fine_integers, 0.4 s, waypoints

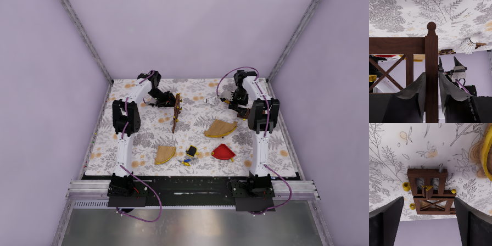R 457 -327 52, -3 -6 -100, 96 -26 -2, 76. L 449 76 106, -6 -59 -80, 98 -20 8, 18. Camera -121 10 858, 51 2 -86, 1 -100 -2
45670,-32680,5161,24755,18882,-941,7556,44851,7592,10603,20529,16280,-6006,1793

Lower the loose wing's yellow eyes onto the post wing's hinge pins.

45669,-32679,5155,24763,18888,-962,7576,43201,6713,9373,20197,16510,-7368,0
